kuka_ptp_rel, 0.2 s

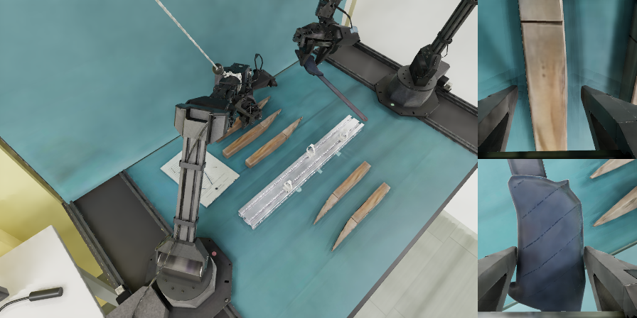R joints -47 -4 21 13 63 -121, 237 -190 165, 0 27 -96, 35 90 25, 47. L joints 35 40 -17 0 68 35, 296 50 18, 0 2 -100, -100 0 0, 46. Camera -211 496 792, 42 -37 -83, -66 -75 0

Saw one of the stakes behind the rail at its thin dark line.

R: PTP_REL {A1 2.53, A2 -5.89, A3 6.29, A4 -0.02, A5 -8.64, A6 3.22}
R: GRIP(3.4)
L: PTP_REL {A1 0.08, A2 0.04, A3 -0.14, A4 0.00, A5 0.07, A6 0.08}
L: GRIP(46.7)
